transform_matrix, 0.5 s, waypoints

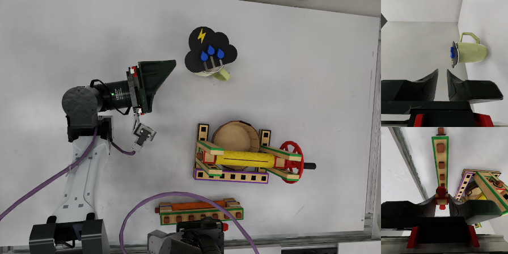R 179 65 134, 0 6 -100, 100 3 0, 31. L 543 168 166, 21 -98 0, 1 0 -100, 22. Camera 449 208 702, -5 -17 -98, 4 -99 16
right matrix: -0.029 1.000 -0.003 0.179 0.998 0.029 0.061 0.065 0.061 -0.001 -0.998 0.134; gripper: 0.031
left matrix: -0.978 0.013 0.208 0.543 -0.208 0.004 -0.978 0.168 -0.013 -1.000 -0.002 0.166; gripper: 0.022

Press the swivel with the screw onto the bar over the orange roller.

right matrix: -0.018 1.000 -0.006 0.181 0.998 0.018 0.060 0.067 0.060 -0.005 -0.998 0.126; gripper: 0.020
left matrix: -0.977 0.017 0.213 0.543 -0.213 0.006 -0.977 0.169 -0.018 -1.000 -0.003 0.167
